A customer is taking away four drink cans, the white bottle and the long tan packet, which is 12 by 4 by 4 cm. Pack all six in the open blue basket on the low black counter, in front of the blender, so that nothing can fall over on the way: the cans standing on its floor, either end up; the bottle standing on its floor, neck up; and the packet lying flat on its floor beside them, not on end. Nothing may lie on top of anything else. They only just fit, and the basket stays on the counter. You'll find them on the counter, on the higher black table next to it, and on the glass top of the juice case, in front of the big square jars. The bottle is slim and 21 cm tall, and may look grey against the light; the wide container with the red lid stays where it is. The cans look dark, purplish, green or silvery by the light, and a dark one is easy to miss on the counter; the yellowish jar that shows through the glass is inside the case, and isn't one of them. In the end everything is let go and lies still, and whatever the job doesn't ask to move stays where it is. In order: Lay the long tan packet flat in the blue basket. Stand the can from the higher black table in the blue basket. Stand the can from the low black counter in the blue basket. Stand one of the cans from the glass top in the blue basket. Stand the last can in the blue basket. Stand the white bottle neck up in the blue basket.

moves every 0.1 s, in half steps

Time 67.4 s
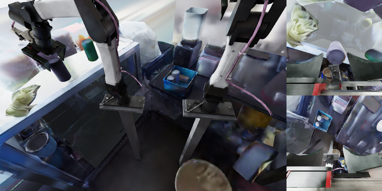C548 R589560413509586551598501480070 L383591389458590514533500595087

L503496500
L503496500
hold
hold
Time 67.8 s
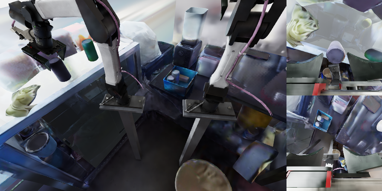C548 R589560413509586551598501480070 L384590389457589515533500594087

hold
hold
L500500500500500500460
L500500500500500500460
L499500499500500500460
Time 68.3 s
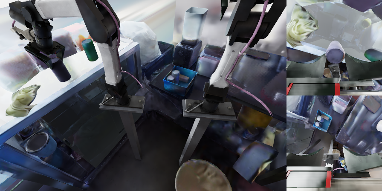C548 R589560413509586551598501480070 L384590389457589515533500594064

L499500499500500500460
L499500499500500500460
L499500499500500500460
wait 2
L497492500
L496484501
L494464503
